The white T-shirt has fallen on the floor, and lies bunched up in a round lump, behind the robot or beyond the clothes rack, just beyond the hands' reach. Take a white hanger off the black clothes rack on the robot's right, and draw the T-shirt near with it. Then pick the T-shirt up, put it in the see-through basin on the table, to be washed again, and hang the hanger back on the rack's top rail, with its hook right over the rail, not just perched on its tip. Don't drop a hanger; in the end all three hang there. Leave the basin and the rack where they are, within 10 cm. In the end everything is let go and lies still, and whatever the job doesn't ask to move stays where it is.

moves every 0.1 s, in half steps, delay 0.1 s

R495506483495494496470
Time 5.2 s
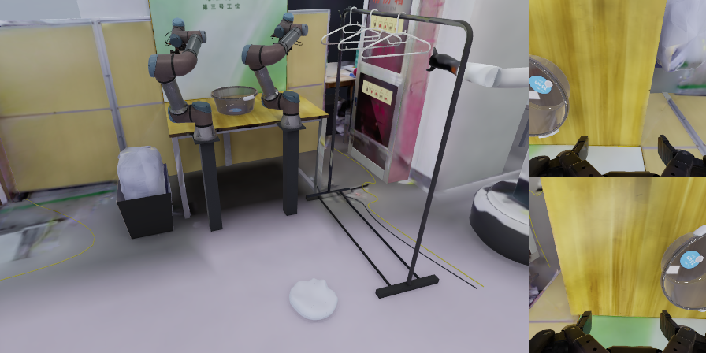C528 R527615938485587546405500469088 L354615883487588545404501471088

R491514465487488493470
R482526424474474484470
R474532387463460478490
R470536343450444474485
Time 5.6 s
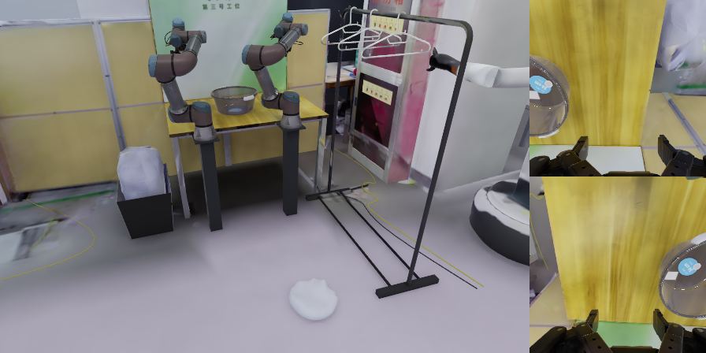C528 R525617933485591539407501463058 L354615883487588545404501471088

R470536309440432471500
R474528285436424471500
R482518269433418472500
R491502261432414476500
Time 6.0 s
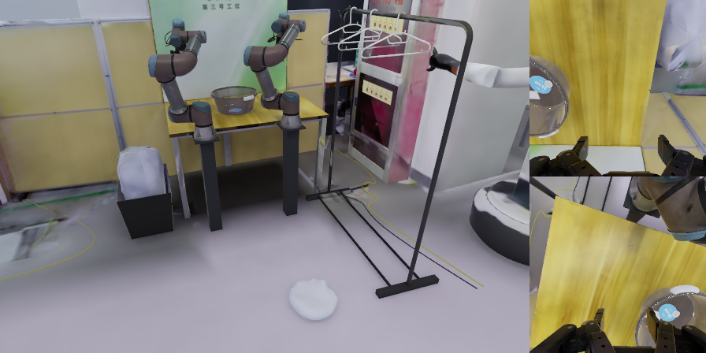C528 R522622910490599511421499438058 L354615883487588545404501471088

R500490260431412478500
R509476270432412482500
R518466280435414486500
R523462309443424488500
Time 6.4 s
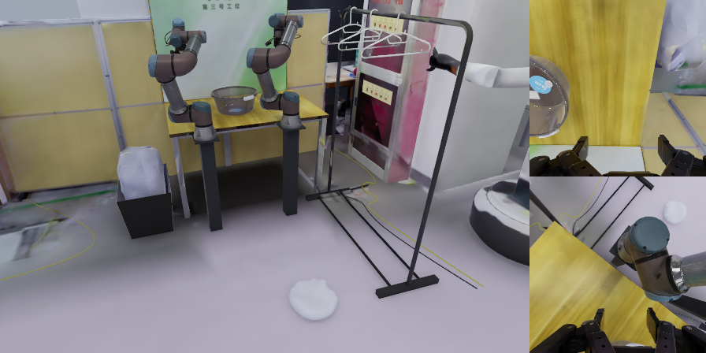C528 R522621882500598481448484416058 L354615883487588545404501471088

R525460333450432493500
R522464372460448494500
R520470401470460496500
R514478437480474497500
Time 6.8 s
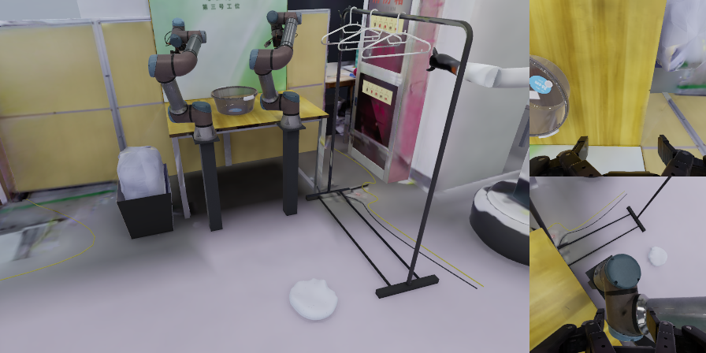C528 R524616863511592463470467410058 L354615883487588545404501471088

R509486463488484498500
R505492480494490500500
R501496490
R502498494
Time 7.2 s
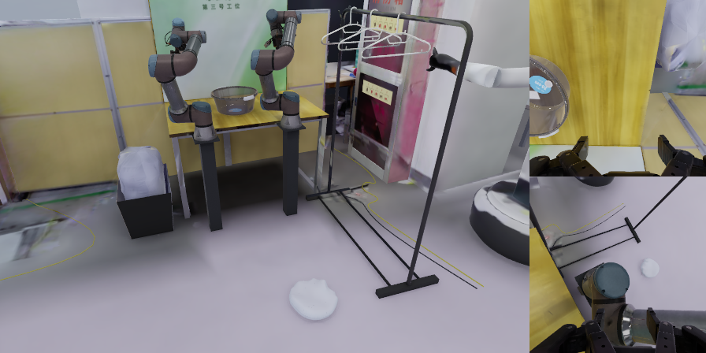C528 R525615858514590459476463410058 L354615883487588545404501471088

hold
hold
hold
hold
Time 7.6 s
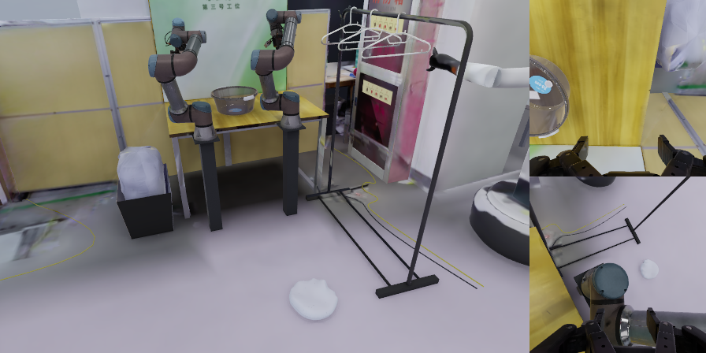C528 R526615858514590459477462410058 L354615883487588545404501471088

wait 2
R496498482493496502500
R494496462486488504500
R488490415471474509500
R483484375457462514500
R480476329441450522500
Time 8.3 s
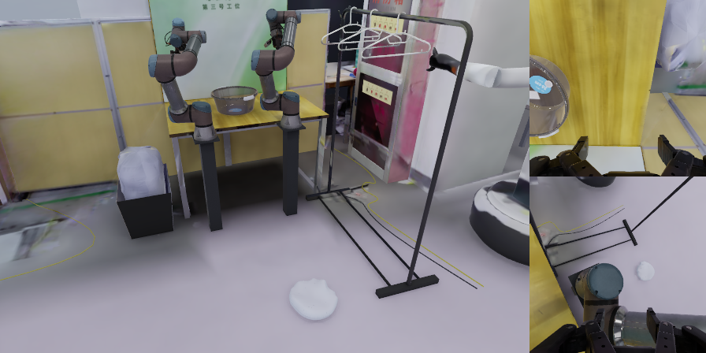C528 R525614851515587453484455412058 L354615883487588545404501471088

R480470298429442528500
R484464276420440533500
R488458264414440540500
R497452261410444545500
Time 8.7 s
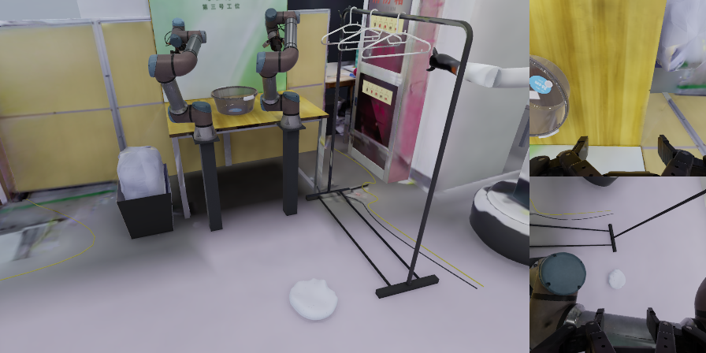C528 R522611827519572433510431428058 L354615883487588545404501471088

R505448262407446546500
R518444269406452550500
R529444275404456551500
R544444286403460553500
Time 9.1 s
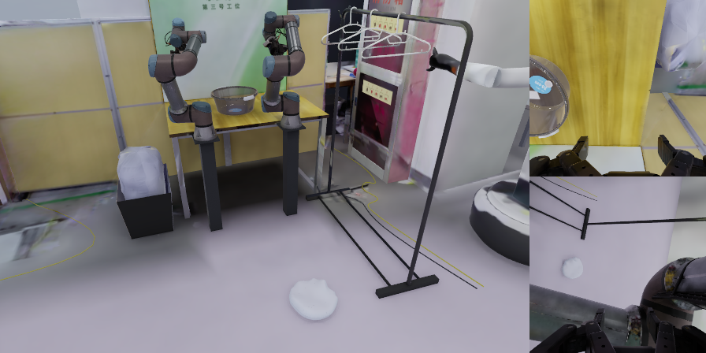C528 R523605798524546415538415464058 L354615883487588545404501471088

R555444295401464552500
R567448310400470554500
R576450321400476554500
R586454333399482553500
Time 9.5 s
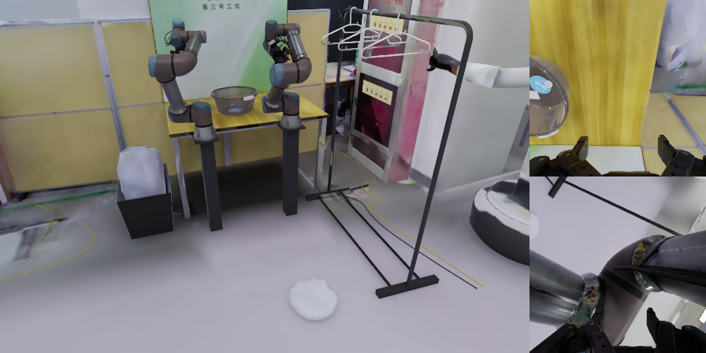C528 R529598773531515406559420507058 L354615883487588545404501471088

R595458345397486553500
R612462357394488548500
R625468368392488542500
R639476388396480531500
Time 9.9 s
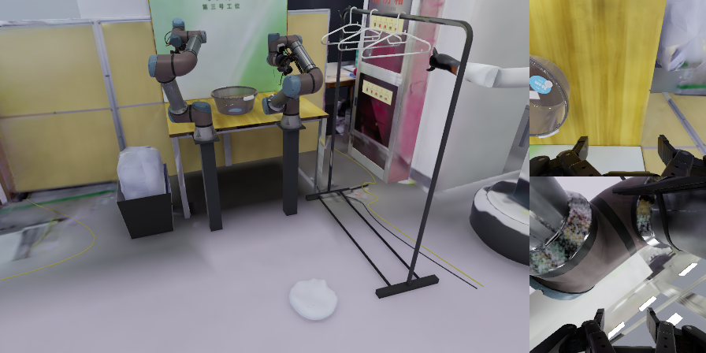C528 R541593754538482409573445541058 L354615883487588545404501471088

R650484405400472520500
R651494432413458507500
R650502453423444501500
R640512475440432496500
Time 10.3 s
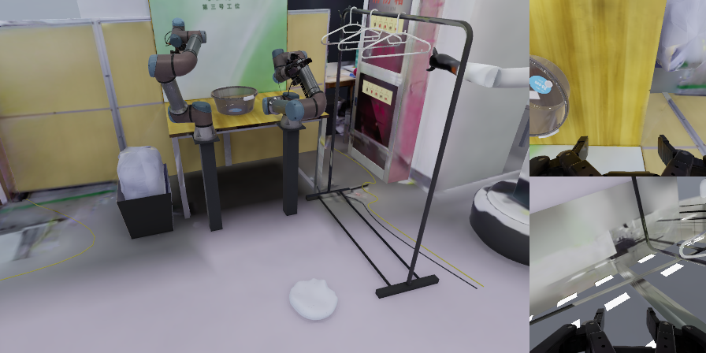C528 R560591742551452429568473568058 L354615883487588545404501471088

R629522490453422496500
R614530502463416497500
R603536509470414500500
R591540513477416505500
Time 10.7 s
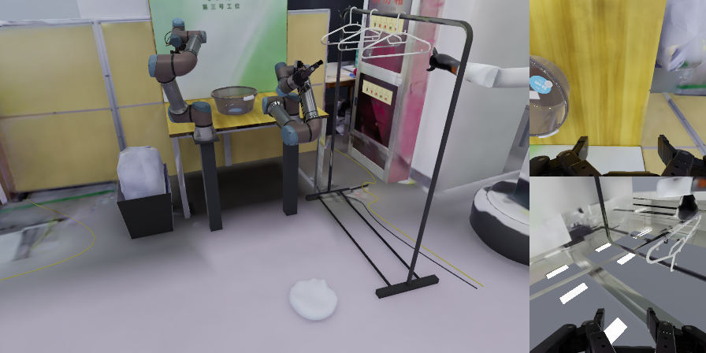C528 R575592740568439460541487590058 L354615883487588545404501471088

R582544514480418508500
R573546515484426509500
R564546516485430512500
R552542514490440511500
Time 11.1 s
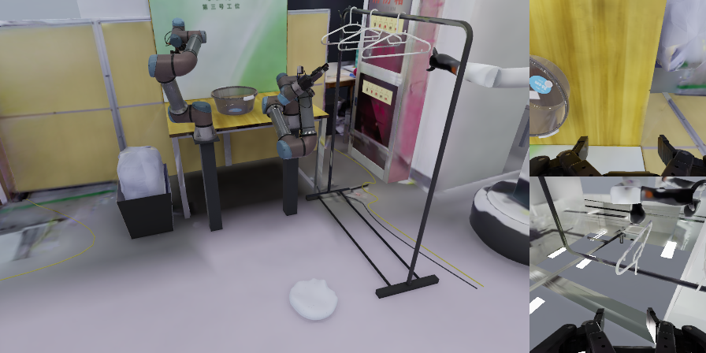C528 R585597742578439490509496599058 L354615883487588545404501471088

R544538513490450511500
R532530511493462508500
R525524509495470507500
R517516506496480505500
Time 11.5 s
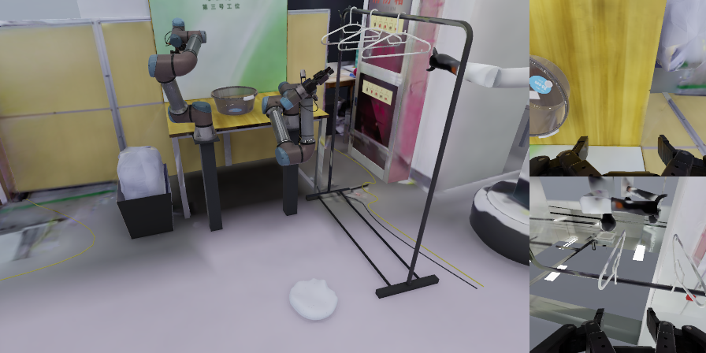C528 R590601743581442508490499599058 L354615883487588545404501471088

R511510504499488504500
R508504503499494502500
R503502503
hold
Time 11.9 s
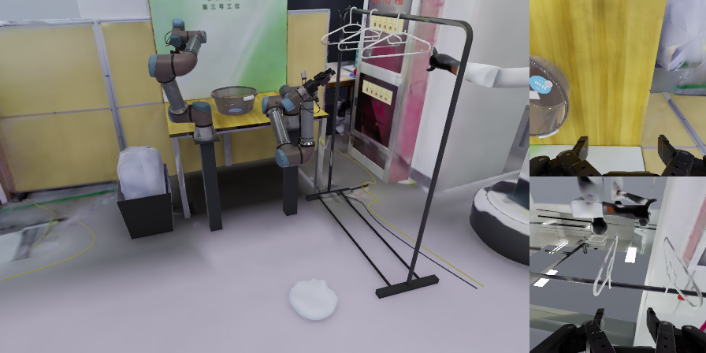C528 R591602743581443512485500599058 L354615883487588545404501471088

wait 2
R513490492500496500500
R526480481
R554456460500490500500
R582432442500488500500
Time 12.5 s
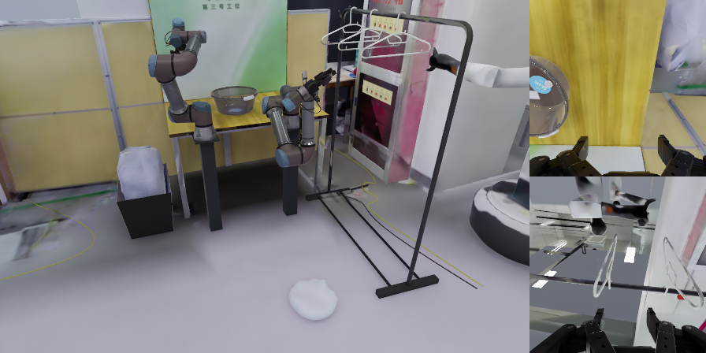C528 R593601742581443513483499599058 L354615883487588545404501471088

R609412432498484499500
R629400429499482497500
R629400442499484497500
R624406455499486497500
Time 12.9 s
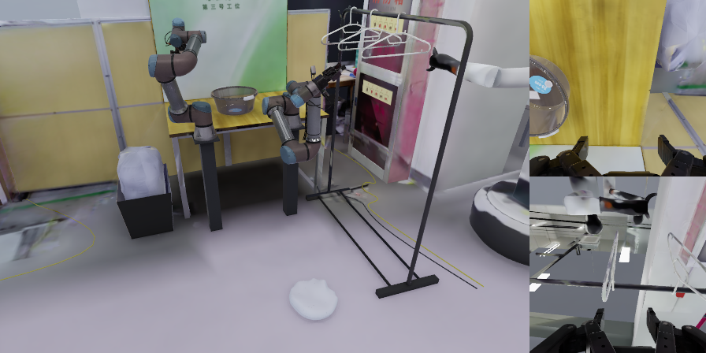C528 R606591734580443519476500597058 L354615883487588545404501471088

R600422474501490498500
R581438488500494500500
R553458495
R532472499
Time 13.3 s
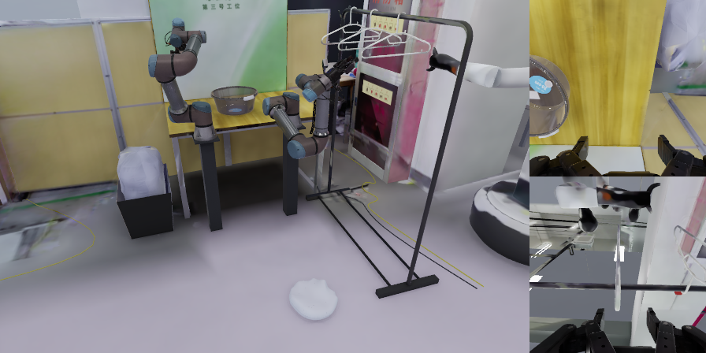C528 R618583731579443522472500596058 L354615883487588545404501471088

R517484500
R506490500
R503494499
R500494500
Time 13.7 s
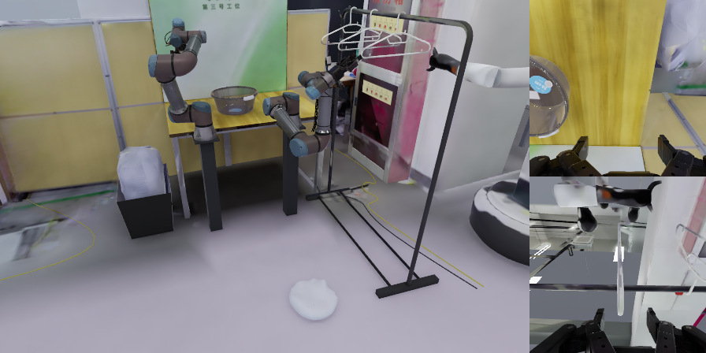C528 R620581731579443523472499596058 L354615883487588545404501471088

R500496500
hold
hold
hold
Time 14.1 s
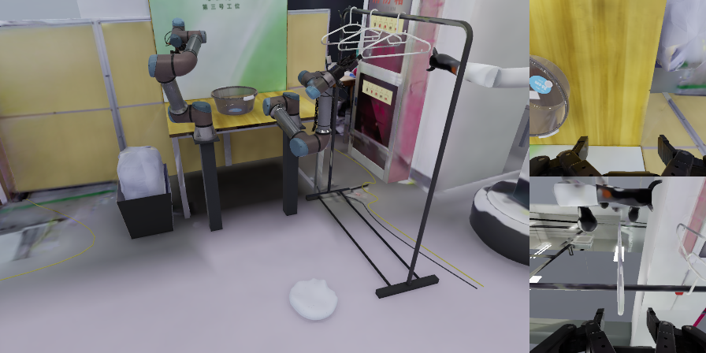C528 R620580731579443522472500596058 L354615883487588545404501471088

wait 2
R510492501
R524482504
R540470508498500499478
R551460512498500499478
R551460512498500499478
R549462511
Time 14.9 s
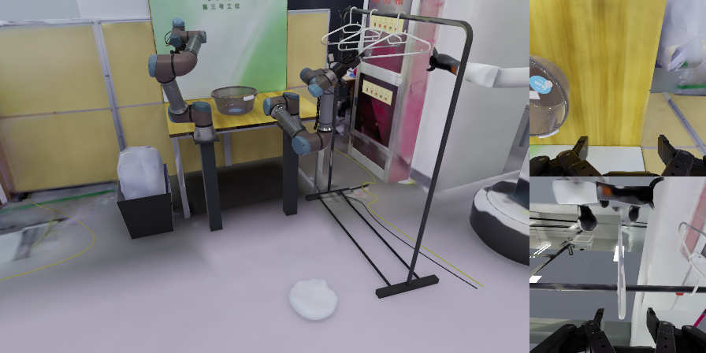C528 R625577732579443523472500596042 L354615883487588545404501471088

R535472508500500500460
R524482504500500500465
R512490502500500500465
R506496500500500500465
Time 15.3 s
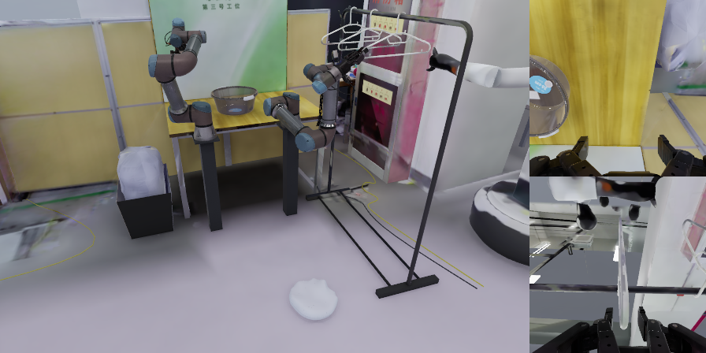C528 R629574733579443523472500596020 L354615883487588545404501471088

R502498501500500500480
R502500501500500500491
R500500500500500500491
R500500500500500500491
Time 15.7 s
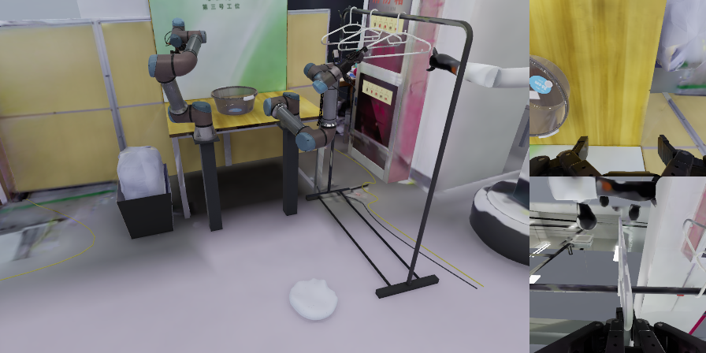C528 R630573733579443523472500596010 L354615883487588545404501471088

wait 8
R500480500
R500462500
R483444494
R465436490
R439448481
R419464476
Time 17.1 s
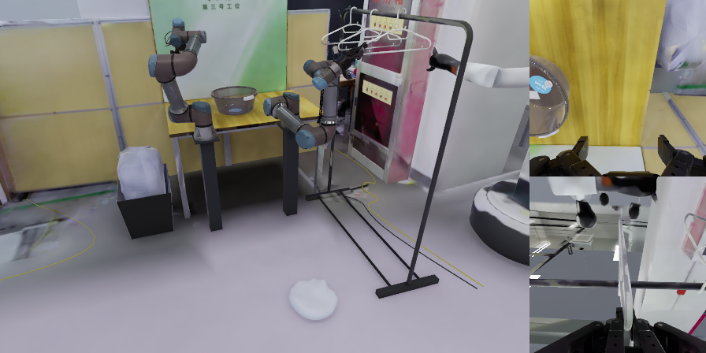C528 R627567732579443523472500596010 L354615883487588545404501471088

R406500473
R402532472
R422592475
R444642478
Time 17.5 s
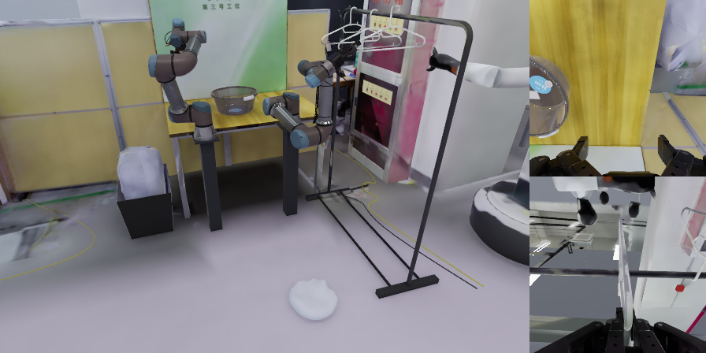C528 R616567729579443523472501596010 L354615883487588545404501471088

R466684469507506505491
R484712456514512509491
R485720427524520517491
R484720401532528524491
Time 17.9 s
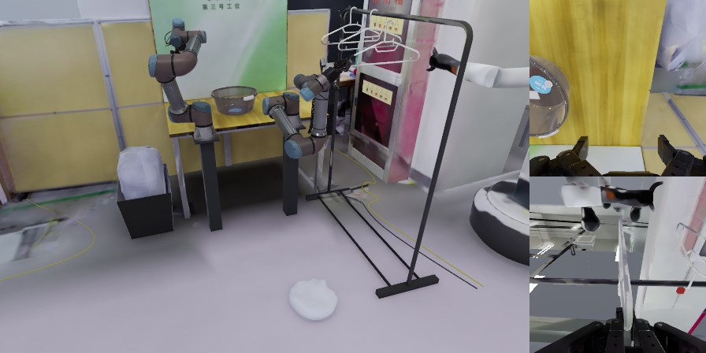C528 R612589724580444519475497597010 L354615883487588545404501471088

R477716379539534529491
R471712365542538532491
R465708354544540532491
R460704350546542533491
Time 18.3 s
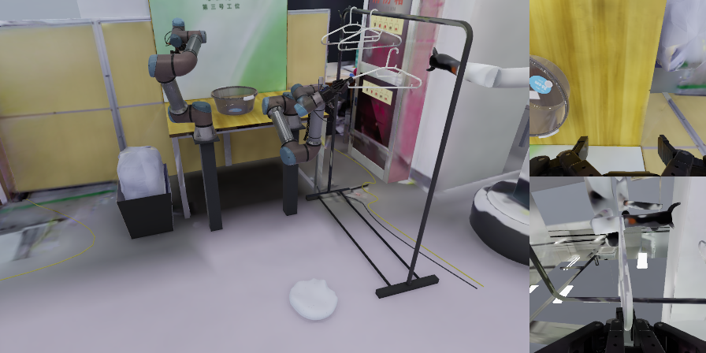C528 R610614709588452498491479597010 L354615883487588545404501471088

R455702346547542534491
R451700345547544534491
R446698345547544534491
R442696346547546536491
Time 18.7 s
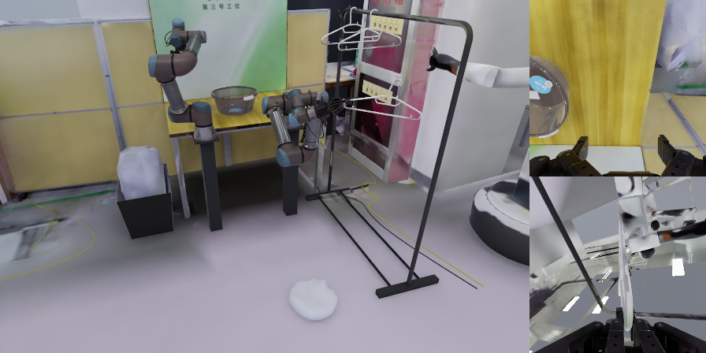C528 R604638691591467474512461591010 L354615883487588545404501471088

R439694349544546537491
R436692352544546539491
R434690358541544540491
R432688362540544542491
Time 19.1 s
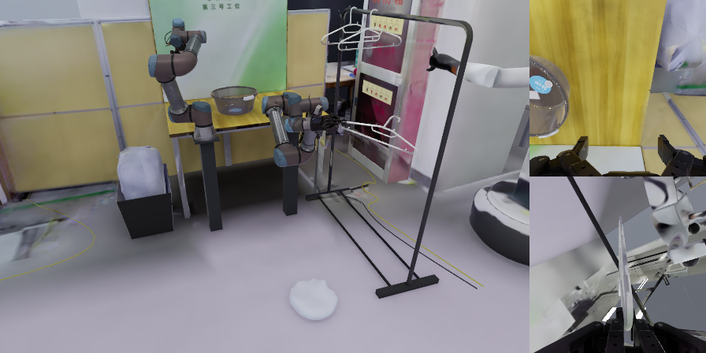C528 R597661672587487452535448578010 L354615883487588545404501471088

R430682367538544543491
R428680368537544545491
R426678372534542548491
R423678375533542550491
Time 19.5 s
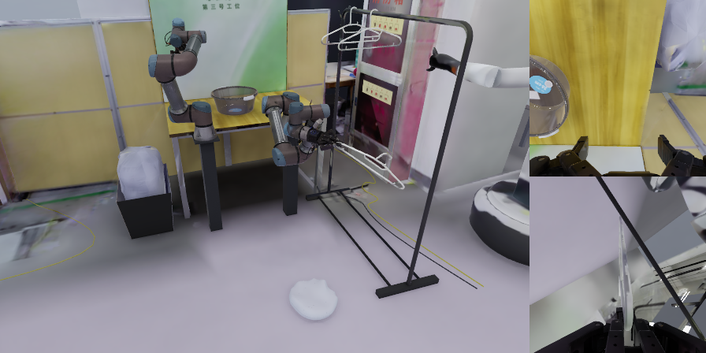C528 R589682655577511437558446561010 L354615883487588545404501471088

R422678379531540551491
R420676383530540553491
R418676389528540554491
R420676391525538555491
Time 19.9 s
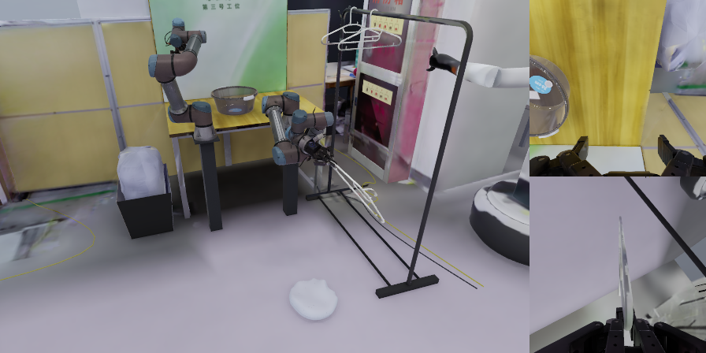C528 R580704640560534428578453542010 L354615883487588545404501471088

R416676396522538559491
R415676398521536560491
R415672404519536560491
R417666411517534559491
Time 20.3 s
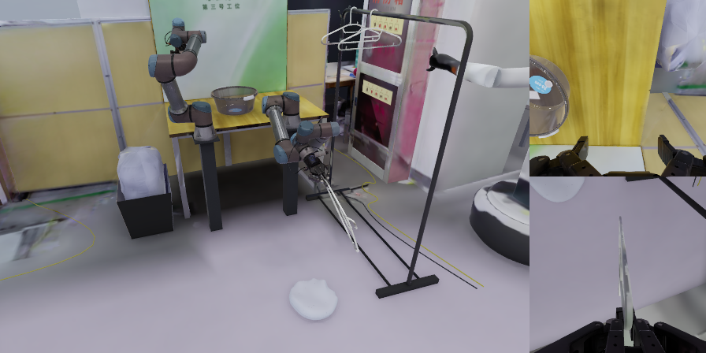C528 R570725627537553424592471525010 L354615883487588545404501471088

R423650424513530553491
R432632436511526548491
R445604453508520539491
R458580464504516531491
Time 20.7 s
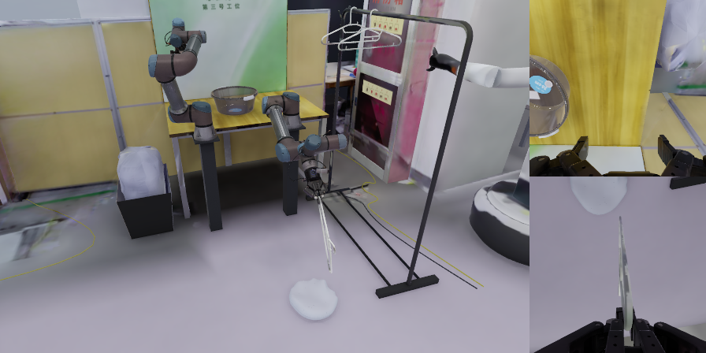C528 R560743618515563424599491512010 L354615883487588545404501471088

R474552478503510520491
R484532486502506513491
R492516493500502506491
R497508497
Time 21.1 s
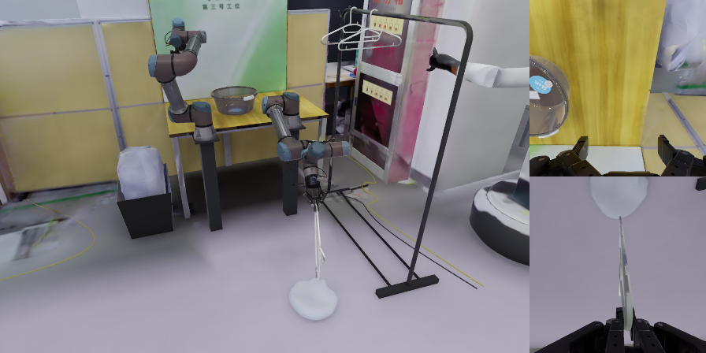C528 R557749615506565424600499507010 L354615883487588545404501471088

hold
hold
hold
hold
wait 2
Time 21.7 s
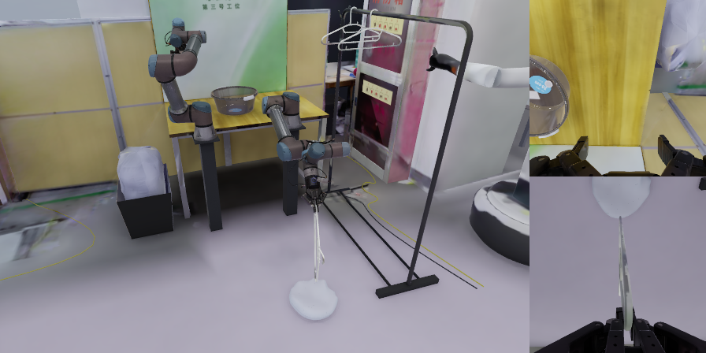C528 R557749615506565424600499507010 L354615883487588545404501471088

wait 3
R501516490496500501491
R503532480492500499491
R504564463484500498491
R507592451477500498491
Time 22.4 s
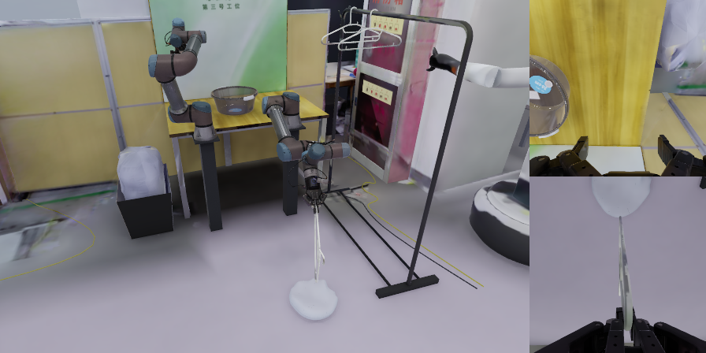C528 R557752614506563423600499508010 L354615883487588545404501471088

R506616447473500499491
R506632447471500498491
R504642453473500499491
R503648461473498499491
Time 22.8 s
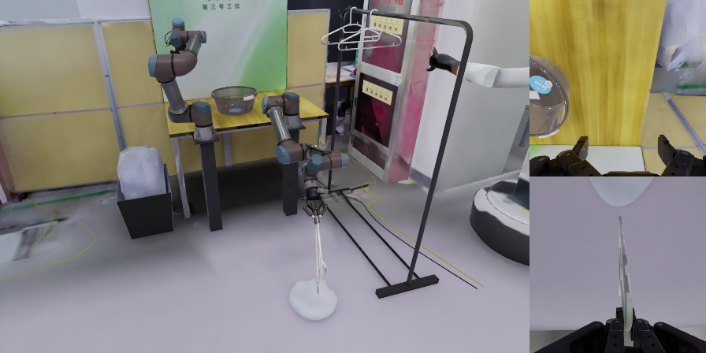C528 R558766607507554416600499508010 L354615883487588545404501471088

R503652473475498498491
R502654482477498498491
R500654494481498500491
R499652504483498500491
